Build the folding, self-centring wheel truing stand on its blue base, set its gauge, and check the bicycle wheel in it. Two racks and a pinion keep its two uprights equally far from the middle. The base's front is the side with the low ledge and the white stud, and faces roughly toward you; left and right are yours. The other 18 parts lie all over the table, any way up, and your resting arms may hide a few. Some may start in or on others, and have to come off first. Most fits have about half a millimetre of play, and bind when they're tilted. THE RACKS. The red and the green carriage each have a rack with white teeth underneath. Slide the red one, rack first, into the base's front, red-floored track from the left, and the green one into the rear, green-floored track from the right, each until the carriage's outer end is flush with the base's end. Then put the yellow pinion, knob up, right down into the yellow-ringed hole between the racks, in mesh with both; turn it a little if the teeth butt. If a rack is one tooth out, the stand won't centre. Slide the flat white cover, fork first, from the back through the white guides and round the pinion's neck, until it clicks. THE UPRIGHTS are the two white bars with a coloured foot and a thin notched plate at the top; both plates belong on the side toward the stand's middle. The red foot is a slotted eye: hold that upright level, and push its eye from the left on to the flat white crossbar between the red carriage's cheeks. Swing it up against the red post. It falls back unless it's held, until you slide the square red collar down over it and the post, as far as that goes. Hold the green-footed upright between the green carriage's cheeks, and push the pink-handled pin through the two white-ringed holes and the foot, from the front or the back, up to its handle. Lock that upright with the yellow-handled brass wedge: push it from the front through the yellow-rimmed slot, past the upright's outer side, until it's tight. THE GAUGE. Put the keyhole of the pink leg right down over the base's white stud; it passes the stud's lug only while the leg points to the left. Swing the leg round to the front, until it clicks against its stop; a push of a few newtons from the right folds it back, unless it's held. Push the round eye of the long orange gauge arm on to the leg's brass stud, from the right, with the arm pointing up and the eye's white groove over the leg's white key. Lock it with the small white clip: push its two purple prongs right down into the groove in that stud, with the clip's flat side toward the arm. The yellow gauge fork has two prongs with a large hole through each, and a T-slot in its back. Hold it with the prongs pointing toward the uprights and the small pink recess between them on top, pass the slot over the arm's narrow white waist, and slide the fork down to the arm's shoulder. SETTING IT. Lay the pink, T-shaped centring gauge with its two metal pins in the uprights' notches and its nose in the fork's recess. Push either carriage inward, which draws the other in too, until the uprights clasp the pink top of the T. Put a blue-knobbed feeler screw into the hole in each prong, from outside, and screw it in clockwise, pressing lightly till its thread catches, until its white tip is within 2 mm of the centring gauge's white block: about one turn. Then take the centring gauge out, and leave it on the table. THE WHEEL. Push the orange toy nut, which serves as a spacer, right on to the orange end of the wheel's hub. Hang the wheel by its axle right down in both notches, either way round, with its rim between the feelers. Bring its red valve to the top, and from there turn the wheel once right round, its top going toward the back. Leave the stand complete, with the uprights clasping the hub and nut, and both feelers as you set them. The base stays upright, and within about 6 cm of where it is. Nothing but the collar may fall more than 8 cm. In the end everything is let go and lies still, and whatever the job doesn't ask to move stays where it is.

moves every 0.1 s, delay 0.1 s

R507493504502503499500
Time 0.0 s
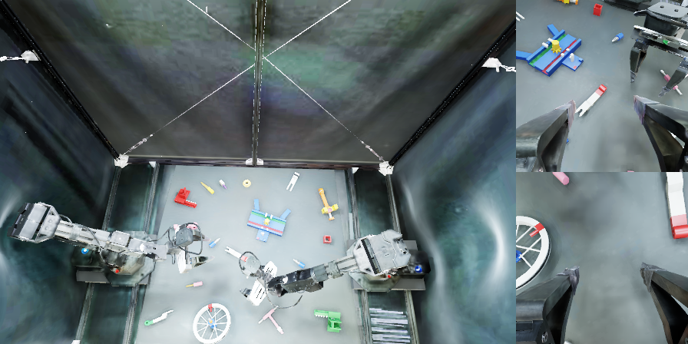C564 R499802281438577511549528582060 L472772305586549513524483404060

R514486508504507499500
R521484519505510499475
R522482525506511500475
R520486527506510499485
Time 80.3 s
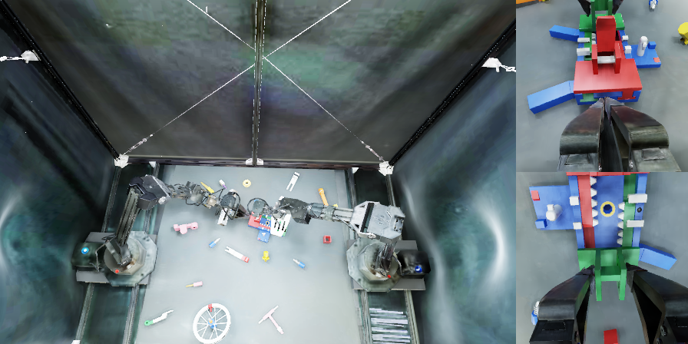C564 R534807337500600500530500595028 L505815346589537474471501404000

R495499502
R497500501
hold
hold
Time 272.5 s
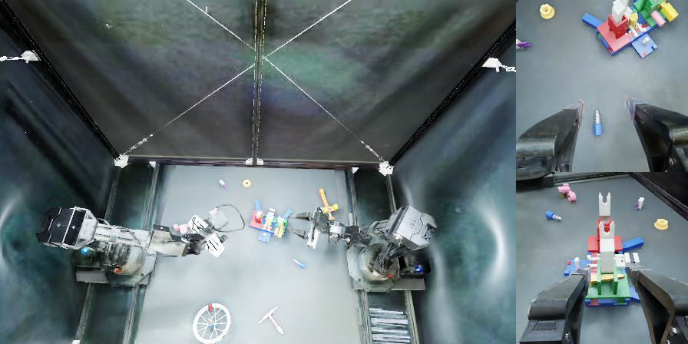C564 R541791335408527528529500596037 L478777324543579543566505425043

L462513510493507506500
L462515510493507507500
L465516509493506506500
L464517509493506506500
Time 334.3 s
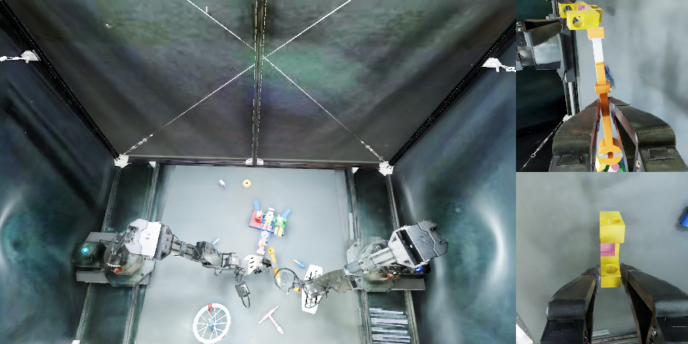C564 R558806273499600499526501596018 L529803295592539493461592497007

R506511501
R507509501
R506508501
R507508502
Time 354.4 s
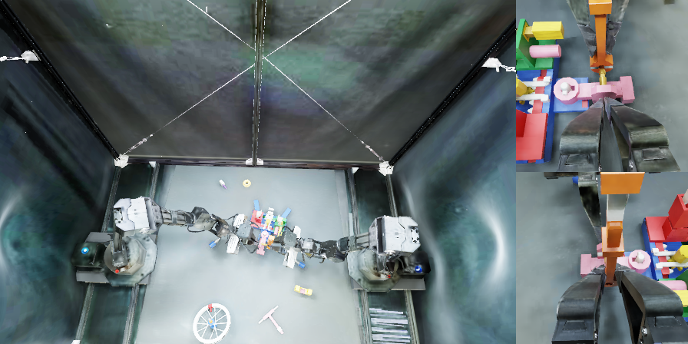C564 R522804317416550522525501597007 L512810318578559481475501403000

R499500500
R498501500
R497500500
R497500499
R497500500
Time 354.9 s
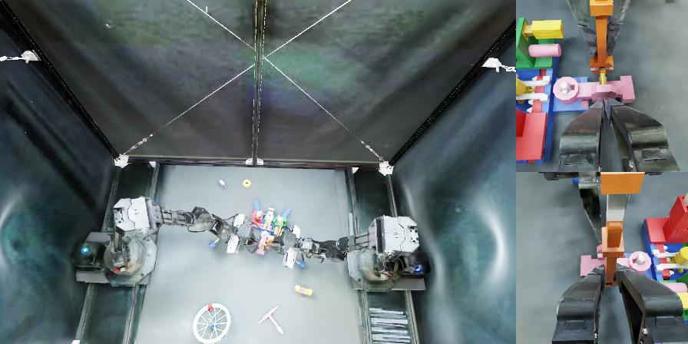C564 R521804317416550522525501597007 L512811318578560481475501403000

R496500500
R497500500
hold
hold
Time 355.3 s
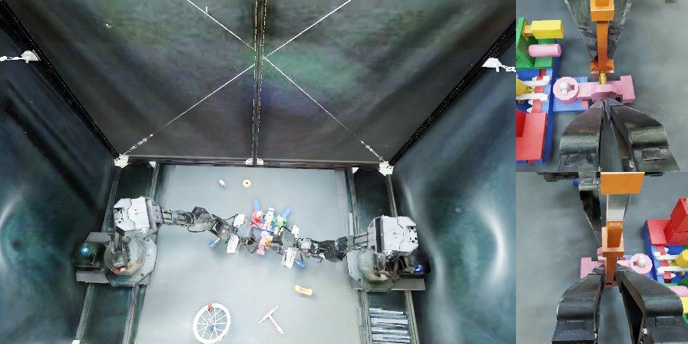C564 R520804317416551522525501597007 L512811318578560481475501403000

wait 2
R497499500
R496500501
R494500502
R493500502
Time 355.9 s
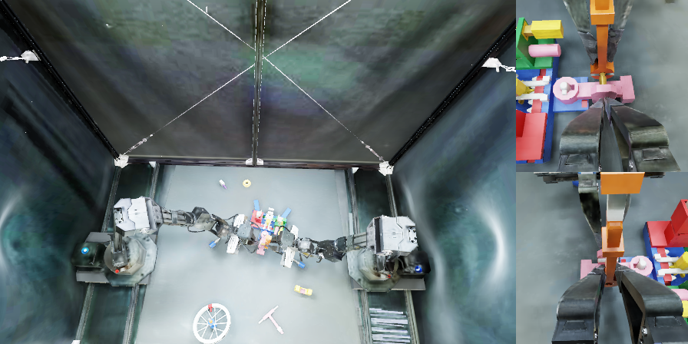C564 R519804317416550522525500597007 L512811318578560481475501403000

R493499500
R494500501
R492499501
R493500502
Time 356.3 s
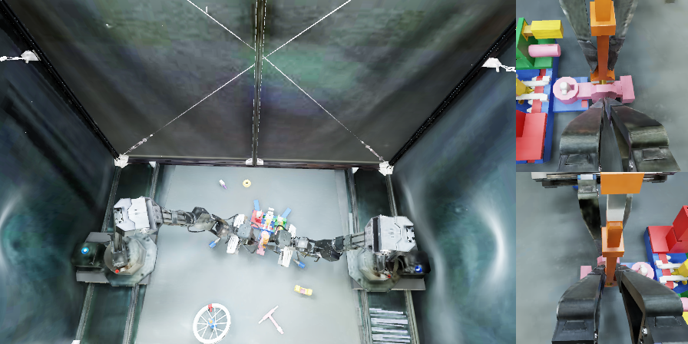C564 R516804318416551522525500597007 L512811318578560481475501403000

R495500501
R496500501
R497499501
hold
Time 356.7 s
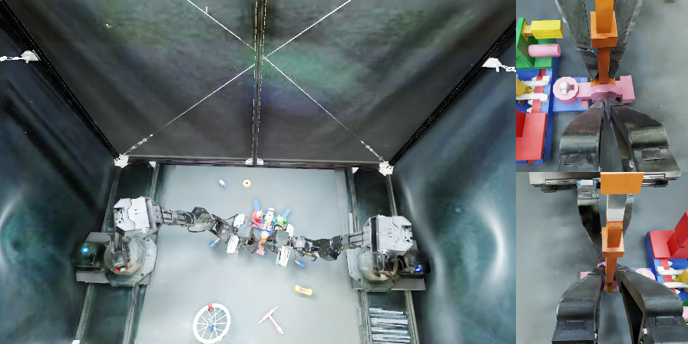C564 R515804318416551522525500597007 L512811318578560481475501403000

hold
hold
R498499499
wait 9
R499499500500500500514 L492500502
R499499501500500500512 L486499504
R504496499500500500509 L479499507
R511495498 L477496511
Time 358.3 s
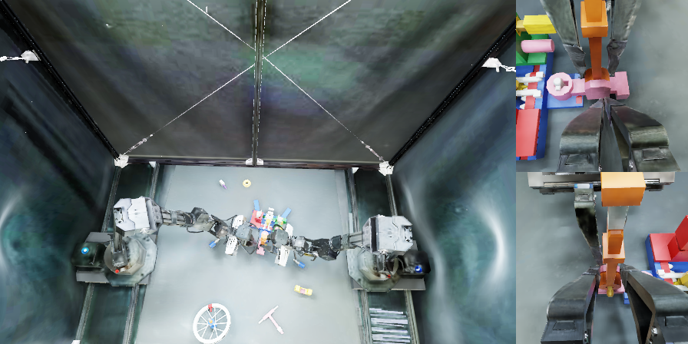C564 R514804318416550521525500597018 L509812317577560479473500404000

R523488496 L479493514505498500500
R533484492 L483490514510499500500
R526489493 L484488516516499502514
R515496494 L483486517519499503505
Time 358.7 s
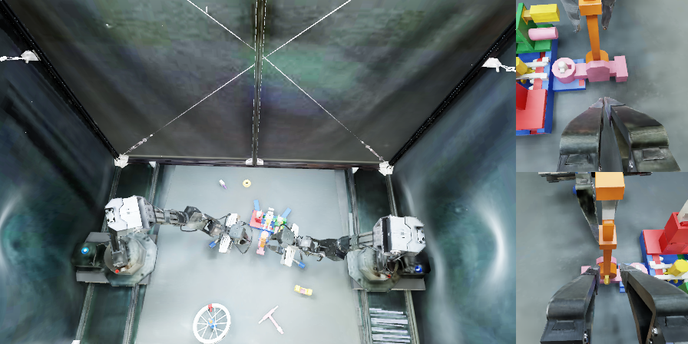C564 R520799317416549522525500597018 L504809321577562485474509404003

R509502497 L482486519520499504508
R507503498 L482486520521499505500
R507502498 L483487523521498506510
R507503498 L483487525520498507506
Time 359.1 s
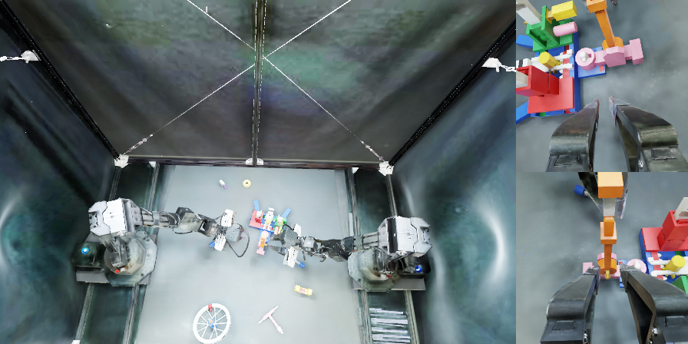C564 R522799317416550522526501597018 L500805327574567502473533410012

R505501498 L484488525518497508513
R503501498 L485490525516497508511
L488492522513497507511
L492492520510497506506
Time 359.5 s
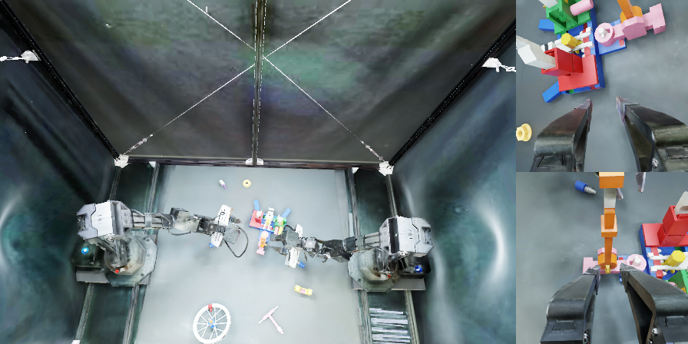C564 R523799316416550521525500597018 L495802334568572515470546416026

L493490521511498506505
L493489524513498507500
L491488529514498510500
L490487534515498513500
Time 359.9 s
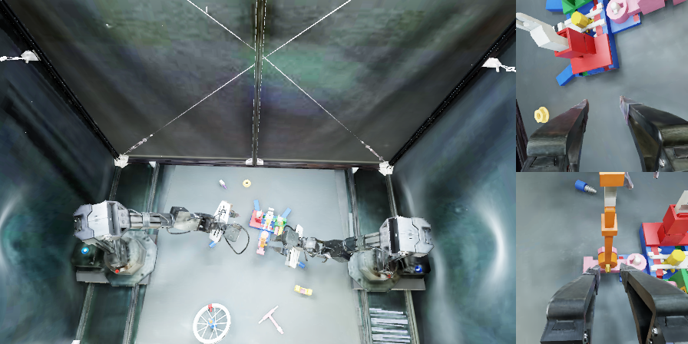C564 R523799316416551521525500597018 L492801341560576527465554423032

L489487536513497515500
L487489538511496517500
L486492540509496519500
L485496541506495520500
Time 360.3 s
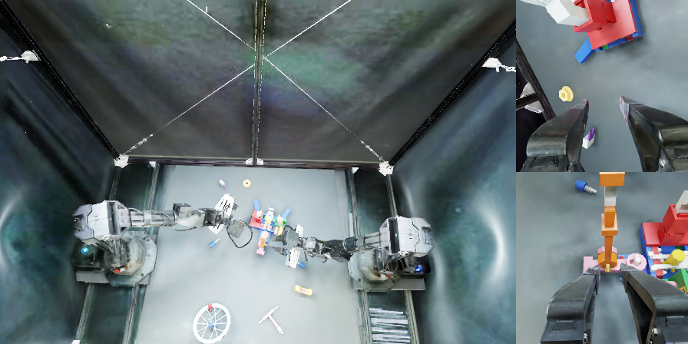C564 R523799316416551521525500597018 L490797350547580537455558432032

L484499541503495521500
L484501540501495521500
L484503538498496521500
L484504536496497521500
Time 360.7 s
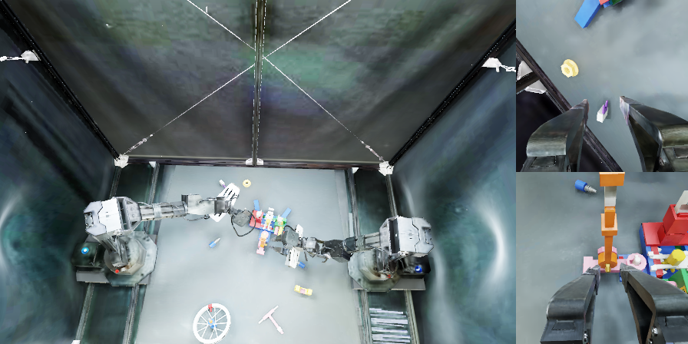C564 R523799316416551521525500597018 L485797363522588542442546433032

L485506534494498520500
L485507531493498519500
L489504522494498513500
L489505519494498511500
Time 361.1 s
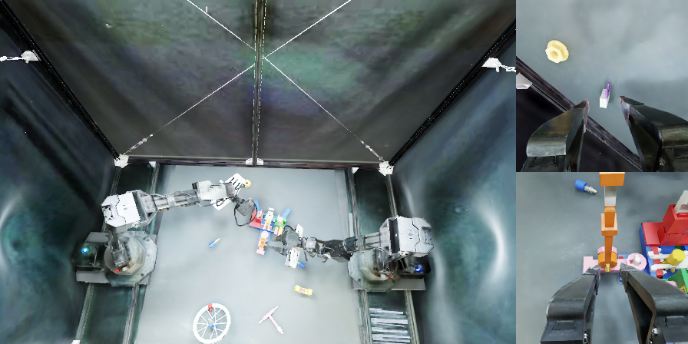C564 R523799316417551521525500597018 L482800372502594535434527430032

L490506517493499510500
L489507517493500510500
L490504514495499507500
L491503512496499506500
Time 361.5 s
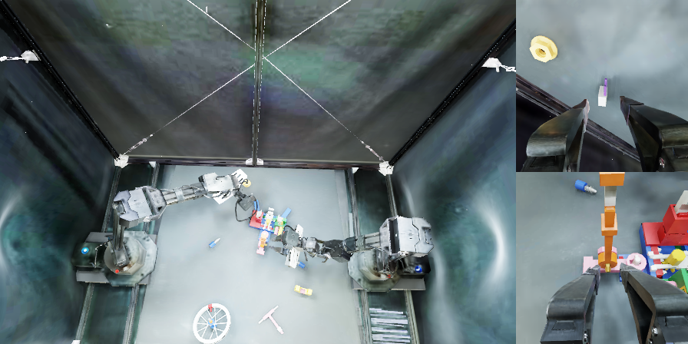C564 R523799316417551521525500597018 L480802375492596528430515430032

L492503510495499506500
L492504510495500506500
L492504510495500506500
L491505511495500506500
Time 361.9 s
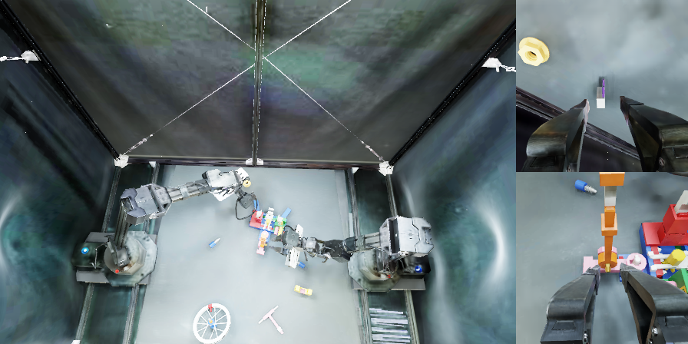C564 R523799316417551521525500597018 L480805376487597522428506431032

L491503510496499505500
L492500508498499503500
L493498508
L494497507
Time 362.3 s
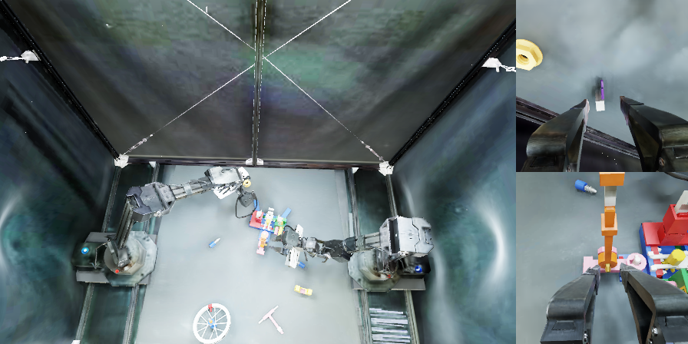C564 R523799316417551521525500597018 L479806377483597519428501431032

L494497506
L494497506
L495498505
L497498504
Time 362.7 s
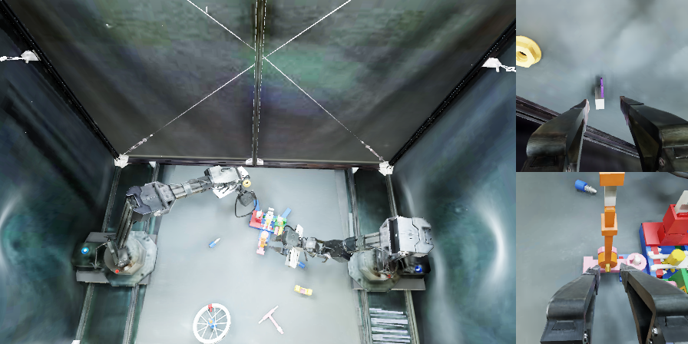C564 R523799316417551521525500597018 L478806378483597518428500430032

L498499502
hold
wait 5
L499507501
L498513502
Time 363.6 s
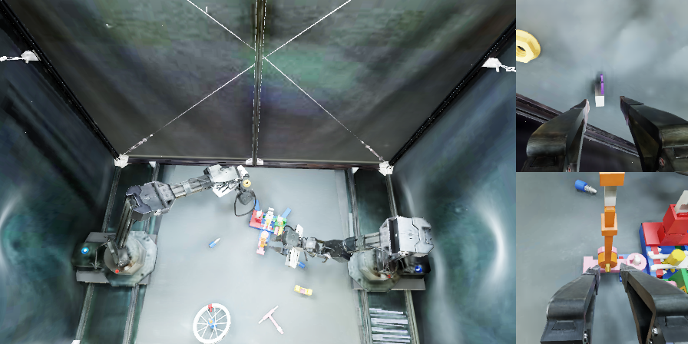C564 R523799316417551521525500597018 L478806379483597519429501430032

L496517503
L495517501
L495515500
L495515499
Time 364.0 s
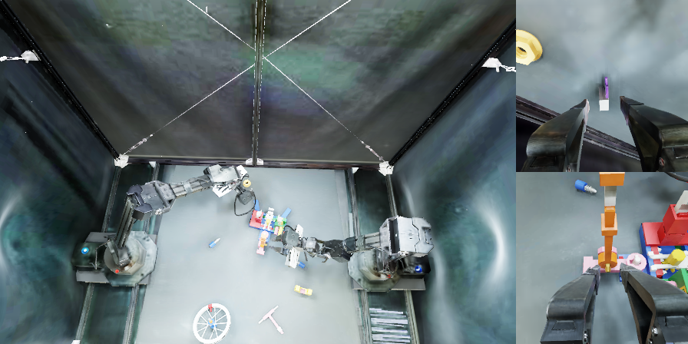C564 R523799316417551521525500597018 L478809380484597520428502430032

L494515499
L494516499
L495513499
L494513500
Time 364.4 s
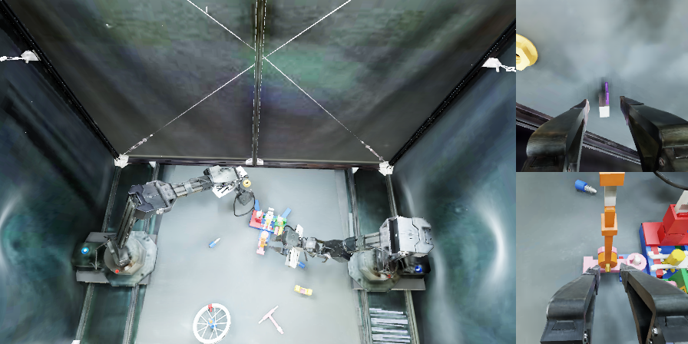C564 R523799316417551521525500597018 L477812381484597520428502431032

L495514499
L495512498
L496510498
L496507498
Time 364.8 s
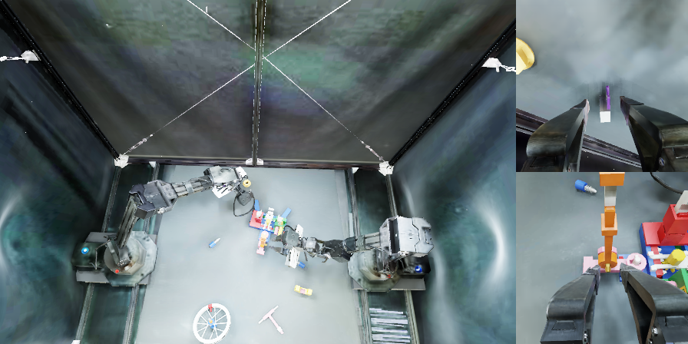C564 R523799316417551521525500597018 L477814381484597520428502431032

L495507498
L496506498
L496507497
L496505498
L498503499
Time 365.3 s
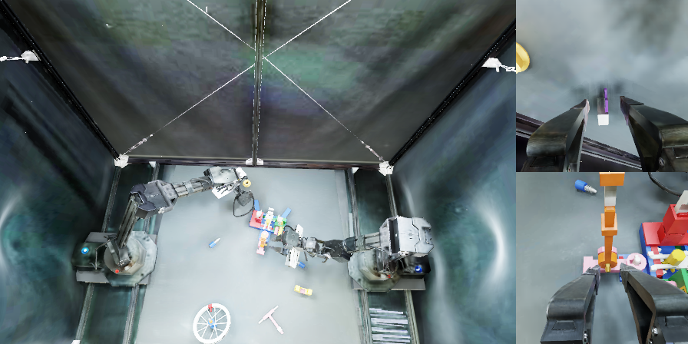C564 R523799316417551521525500597018 L476815380483597519428501430032

hold
hold
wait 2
L500501500499500500468
L500500500499500500468
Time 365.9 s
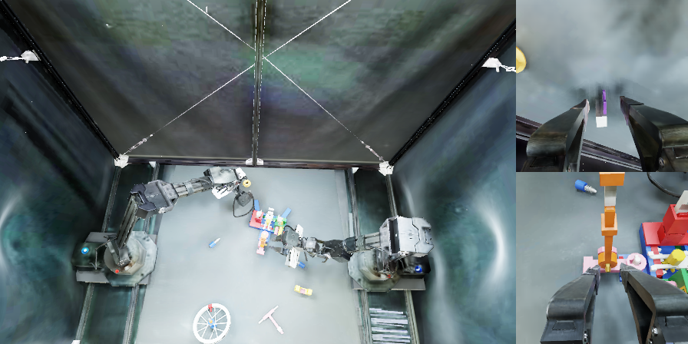C564 R523799316417551521525500597018 L476815380483597519428501430026

L500501500499500500481
hold
hold
hold
hold
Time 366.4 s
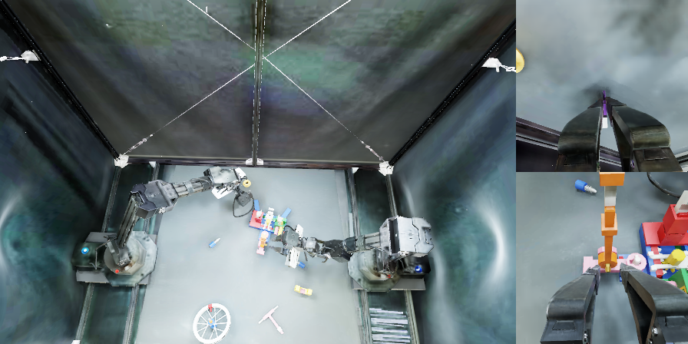C564 R523799316417551521525500597018 L476816380483597518429500430002

hold
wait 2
L501495500
L501491500
L500480501
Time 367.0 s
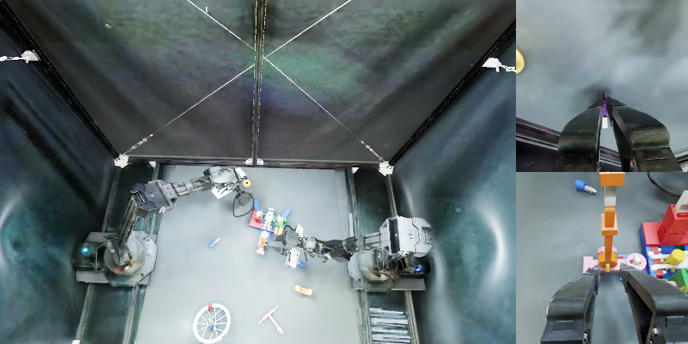C564 R523799316417551521525500597018 L475815380482597517429499430002

L501471501
L503462498504501499499
L504456496507501499499
L506454488508502500499
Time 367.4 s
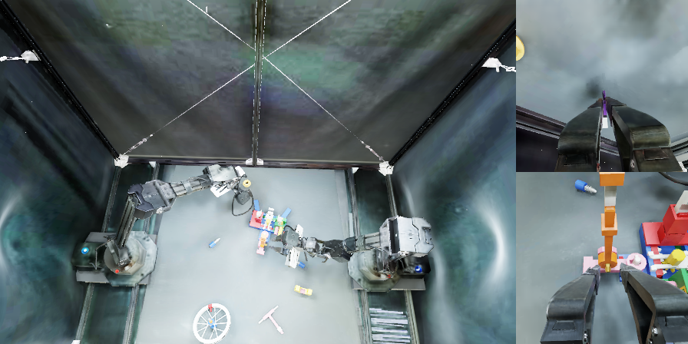C564 R523799316417551521525500597018 L474808380480596519429499430002

L508453480508502500499
L508455477508503500499
L508458475508502500499
L506461472508502501499
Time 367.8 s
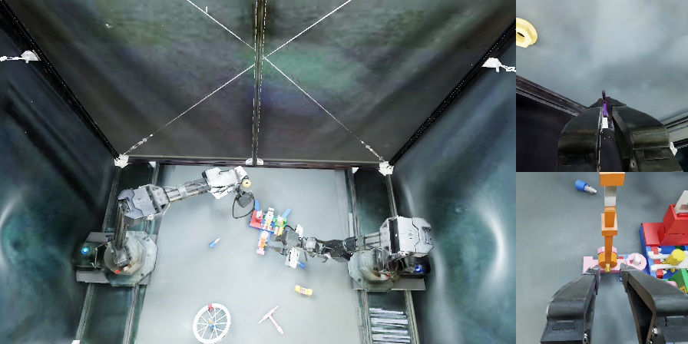C564 R523799316417551521525500597018 L476796375479594526428503431002

L505463470507502501499
L505465467507502501499
L504468465508502501499
L504470465508502501499
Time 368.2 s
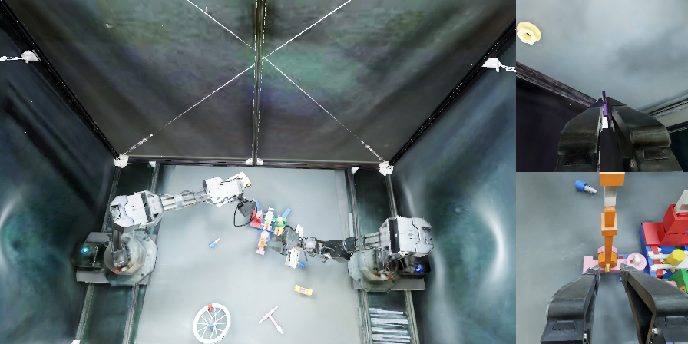C564 R523799316417551521525500597018 L478784364477591534427507432002

R502495500 L505473463508503501499
R505489498498500499500 L504476461508502501499
R507485498497501499500 L504478462507502501499
R505478499496501500500 L504482460508503501499
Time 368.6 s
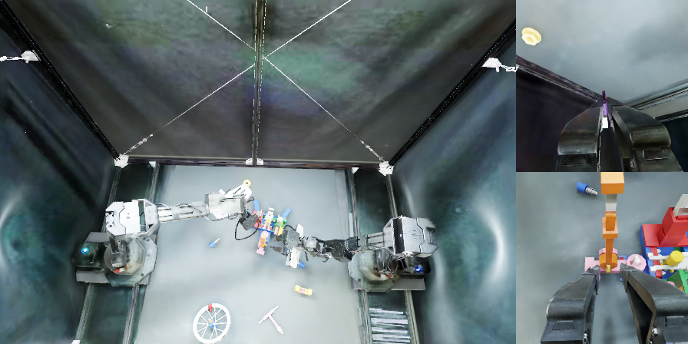C564 R523797315417551521525501597018 L480778353476588541425510434002

R503472499496501500500 L505485459508502501499
R501469499496501501500 L506486460508502501499
R496467501496501502507 L505491460508502501499
R492465502496501503507 L506496459508502501499
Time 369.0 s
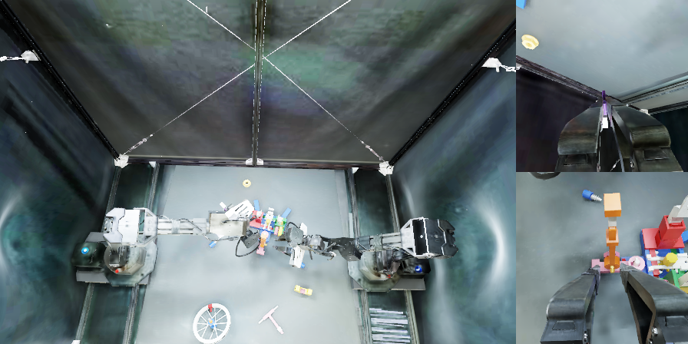C564 R525787314417552518525506597020 L481774338474584549424513437002

R492467503496501503500 L507500461508502501499
R490468503496501503500 L508506460508503502499
R489468504496501502500 L508510460508503501499
R488469503496500501500 L507511462508502501499
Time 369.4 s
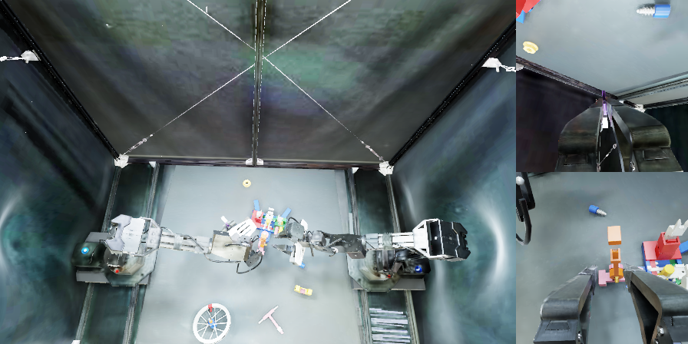C564 R523777314416552516524511596024 L483777325473579556422517440002

R484467504494500500510 L507514464508502501499
R481463504493499499510 L506519465508502501499
R480463505493498499506 L506520467508502501499
R477467504491497497500 L506522468508503501499
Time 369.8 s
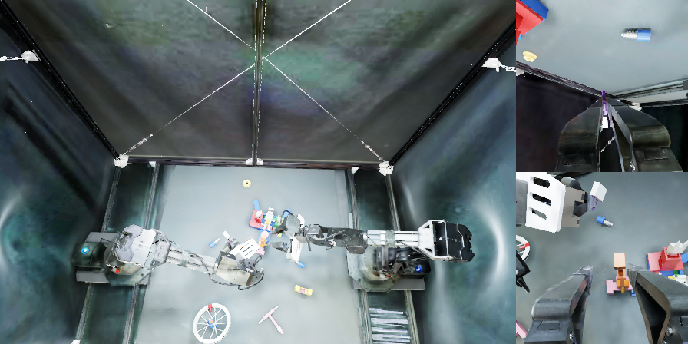C564 R519767314417555510522516596033 L485784313472573562421519442002

R474470505489496495500 L505525469508502501499
R474475504489495493500 L504526472508502501499
R474483504489494492500 L504530477508502501499
R475489503489493492500 L504532480509503501499
